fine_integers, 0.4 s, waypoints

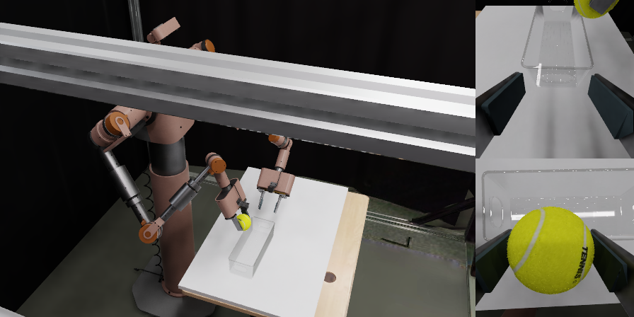R 436 -228 126, 42 -2 -91, -6 -100 -1, 64. L 497 -88 102, -4 -79 -61, -100 4 0, 61. Camera 865 -1476 1328, -28 78 -56, 94 34 0
43643,-22834,12551,30609,-932,6740,6444,49663,-8825,10177,16335,-17068,7996,6128

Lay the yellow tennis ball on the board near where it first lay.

38470,-15270,12034,30639,-875,6766,5635,49681,-8819,10182,16337,-17070,7997,6070
